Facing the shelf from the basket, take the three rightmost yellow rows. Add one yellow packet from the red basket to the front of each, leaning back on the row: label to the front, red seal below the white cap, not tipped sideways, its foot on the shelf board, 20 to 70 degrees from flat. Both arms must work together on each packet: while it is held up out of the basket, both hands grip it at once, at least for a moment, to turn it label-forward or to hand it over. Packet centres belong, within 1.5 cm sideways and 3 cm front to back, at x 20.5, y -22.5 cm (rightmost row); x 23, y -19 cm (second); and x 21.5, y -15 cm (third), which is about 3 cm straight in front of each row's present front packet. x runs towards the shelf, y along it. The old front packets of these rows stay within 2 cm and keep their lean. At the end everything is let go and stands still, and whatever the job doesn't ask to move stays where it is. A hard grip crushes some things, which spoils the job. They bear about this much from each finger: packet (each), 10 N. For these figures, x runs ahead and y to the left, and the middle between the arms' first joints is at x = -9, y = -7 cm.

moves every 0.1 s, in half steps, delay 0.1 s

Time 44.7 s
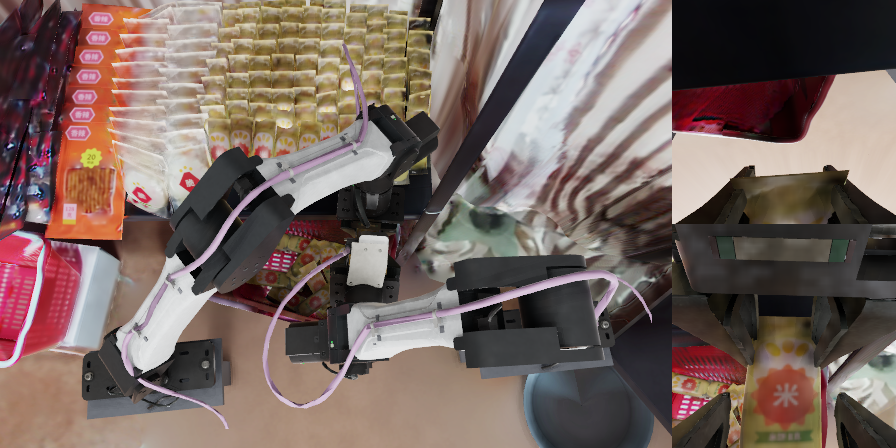C574 R516703301508556582600496493054 L517709308498595469600499490034

R484496456494492498500 L512480538502498496500
R477524466490484493500 L511476540506498496500
R470556478487474490500 L515476541512496497500
R460578483483464488500 L518476545517496496500
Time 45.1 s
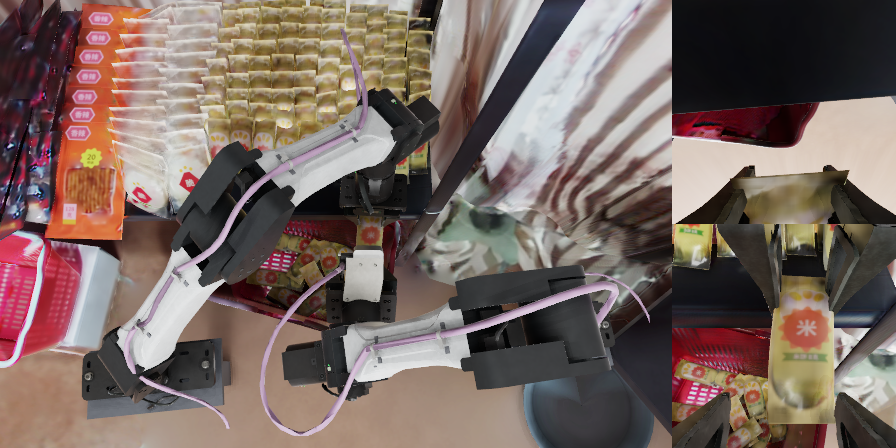C574 R513702296503557582600496499054 L518707313501595470600497492034

R454592487480456485500 L521478548521494496500
R443598491478452486500 L524480552523492497500
R436598496477450488500 L523480553523490497500
R432596501478448491500 L526480557526488496500
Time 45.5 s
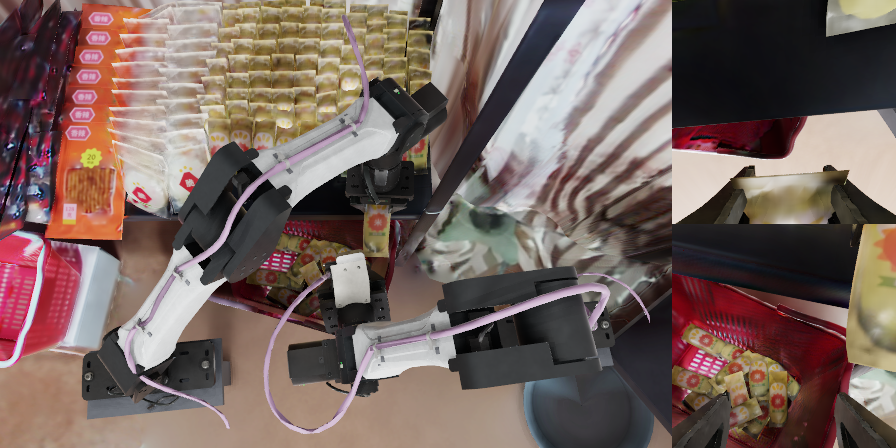C574 R509712295492563577598489519054 L522704318503597478600495493034

R430594505478446491500 L526480557527488494500
R427592503479444493500 L527480558528488495500
R425588502478444495500 L531480559529488493500
R425586502478442495500 L535480561529488493500
